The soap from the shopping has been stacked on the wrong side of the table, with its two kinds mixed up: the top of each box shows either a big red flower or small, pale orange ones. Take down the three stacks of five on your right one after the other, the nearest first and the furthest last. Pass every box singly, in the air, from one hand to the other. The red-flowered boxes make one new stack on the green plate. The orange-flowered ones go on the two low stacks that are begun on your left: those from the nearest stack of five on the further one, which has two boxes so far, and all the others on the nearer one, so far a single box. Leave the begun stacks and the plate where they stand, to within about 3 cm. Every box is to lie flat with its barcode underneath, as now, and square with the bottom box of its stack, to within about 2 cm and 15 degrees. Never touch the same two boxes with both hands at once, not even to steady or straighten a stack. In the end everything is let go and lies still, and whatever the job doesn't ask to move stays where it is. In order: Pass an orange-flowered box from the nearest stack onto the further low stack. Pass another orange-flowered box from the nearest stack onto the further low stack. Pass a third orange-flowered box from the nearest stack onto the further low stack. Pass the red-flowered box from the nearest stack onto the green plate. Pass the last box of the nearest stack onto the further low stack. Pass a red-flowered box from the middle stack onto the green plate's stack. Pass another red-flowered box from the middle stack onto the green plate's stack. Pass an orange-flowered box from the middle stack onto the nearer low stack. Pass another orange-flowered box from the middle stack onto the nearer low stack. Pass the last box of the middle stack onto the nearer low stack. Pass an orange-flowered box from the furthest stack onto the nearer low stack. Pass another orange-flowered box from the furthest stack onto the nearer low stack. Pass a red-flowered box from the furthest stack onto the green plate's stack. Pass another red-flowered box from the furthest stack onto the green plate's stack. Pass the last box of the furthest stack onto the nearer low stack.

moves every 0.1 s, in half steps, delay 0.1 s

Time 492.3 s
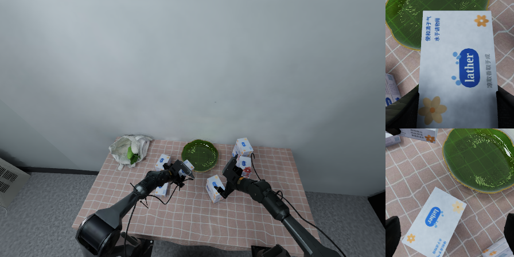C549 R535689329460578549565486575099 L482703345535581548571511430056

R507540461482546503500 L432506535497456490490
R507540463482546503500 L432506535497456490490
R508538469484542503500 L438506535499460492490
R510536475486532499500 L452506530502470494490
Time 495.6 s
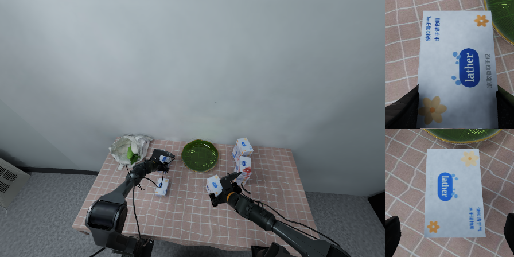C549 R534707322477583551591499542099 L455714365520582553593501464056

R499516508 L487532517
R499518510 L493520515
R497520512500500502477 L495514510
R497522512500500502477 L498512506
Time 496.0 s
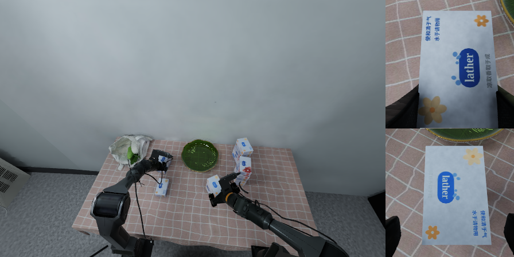C549 R534710323477583551591500542089 L453719368520582553593501464056

R499516510500500504488 L500508502500498498490
R501512508 L502504500
R500504506502500502460 L504502498500500498524
R500502504502500502460 L506502496500500498524
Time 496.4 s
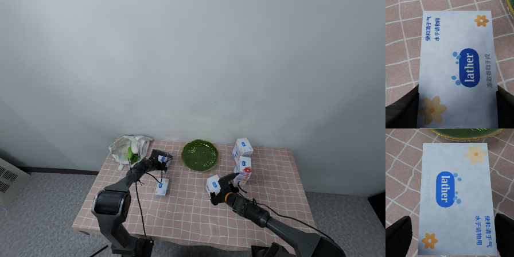C549 R533712324476583551591500542063 L452719369519582554593502464058

R502500502500502500460 L506504496498500498520
R502500502500502500460 L506504494
R502498502500502500460 L508504493
R502498502500500500460 L506504494
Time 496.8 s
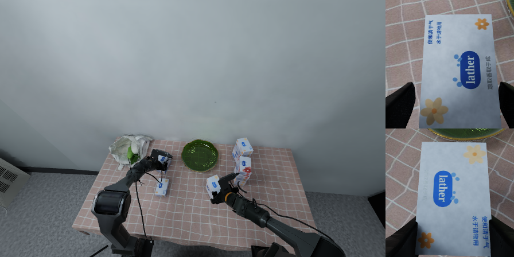C549 R533712324476583551591500542056 L452719369519581555594502465078

L506504494
R500486502500498500490 L503492488
R500472504502496500490 L501478484
R501458508504484498490 L508452475500508500522
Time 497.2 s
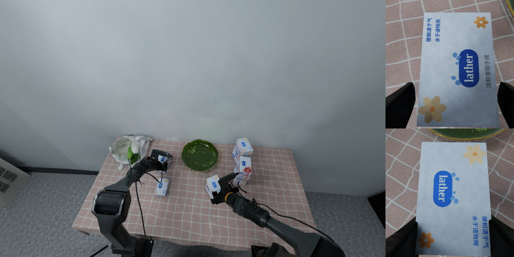C549 R533712324476583550590500543055 L452719368520582554594501465078

R499448514506472498490 L518434469502516502522
R495454514508476501490 L516448475502514502513
R491456519508474501490 L530448476504522504500
R492456525510470501490 L544444475508530503500
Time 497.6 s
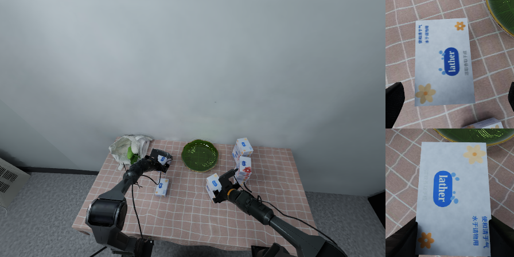C549 R534708325472584547584497554055 L455711364523582552590502457099

R492456525510472501490 L544448477508528503500
R490460527510468501490 L550448476508534505500
R490464533510468501490 L558446476509536507500
R492470531510470501490 L553454478508532505500
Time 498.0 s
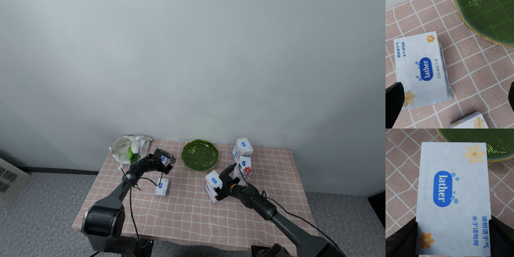C549 R534704329465583544574495567055 L462703360531581550582504443099

R490470533510468501490 L557454478508534505500
R491470535510466499490 L563452477509538507500
R490472531510472499490 L555456480508532505500
R488474533510470501490 L559456478508534505500
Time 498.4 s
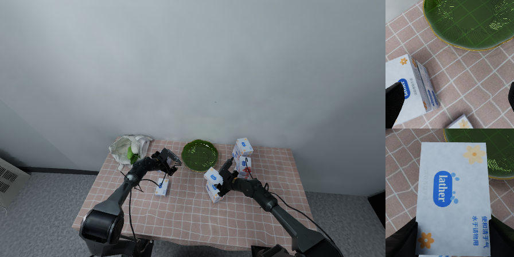C549 R534702334459582540560491579055 L472697356537580547569509429099

R491474535510468501490 L565456477508536505500
R490476533510470501490 L559460480508532505500
R488474533510470501490 L561460477508534505500
R489476535510468499490 L566458477508536505500
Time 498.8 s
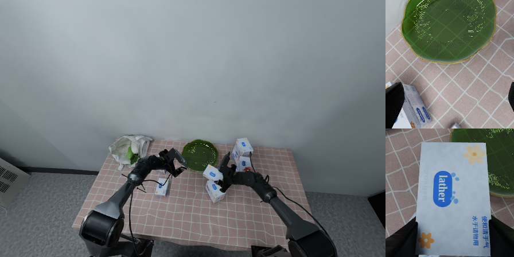C549 R533701339454581535547489587055 L481691353543580542556513418099

R490476531508472501490 L559464480508532505500
R488478531508470501490 L563468479508534505500
R486478533508466501490 L567472479507536508500
R488478529508470501490 L559476482504532506500
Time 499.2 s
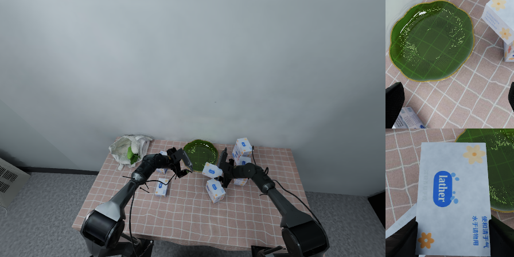C549 R533700345450581529531485594055 L491685350549579537539518410099

R486478529508470501490 L557480482504532506500
R484478529508472501490 L553482484504532506500
R484478527508472501490 L553484484507532508500
R487480517506480504490 L535490489504522506500
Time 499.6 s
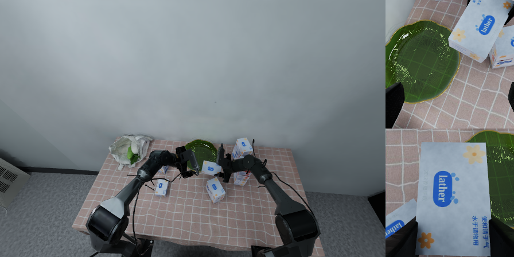C549 R531700350447582524516482597055 L500681347553579530523522405099

R483480513506480504490 L531496492504520504500
R479480514506480504490 L528500496502518504500
R477480514506478504490 L530502496502520504500
R477480512506480504490 L528500494502518502500
